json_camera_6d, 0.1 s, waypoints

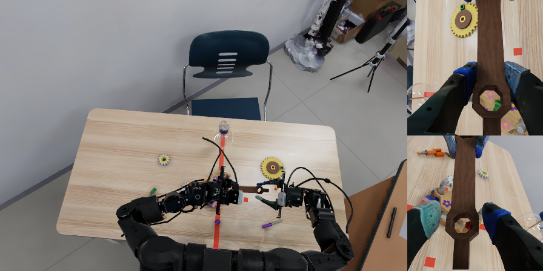R 197 201 1063, -96 -10 26, 10 -99 0, 37. L 118 192 1055, 72 5 69, -11 99 5, 22. Camera 1249, 1 -44 -90
{"right": {"position": [0.197, 0.201, 1.063], "rotation": [-0.263, -0.022, -0.965, 0.101, -0.995, -0.005], "gripper": 0.037}, "left": {"position": [0.118, 0.192, 1.055], "rotation": [0.683, 0.110, -0.722, -0.109, 0.993, 0.048], "gripper": 0.022}}

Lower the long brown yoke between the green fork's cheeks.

{"right": {"position": [0.208, 0.203, 1.061], "rotation": [-0.274, -0.021, -0.961, 0.100, -0.995, -0.007], "gripper": 0.037}, "left": {"position": [0.118, 0.192, 1.055], "rotation": [0.688, 0.104, -0.718, -0.111, 0.993, 0.038], "gripper": 0.000}}
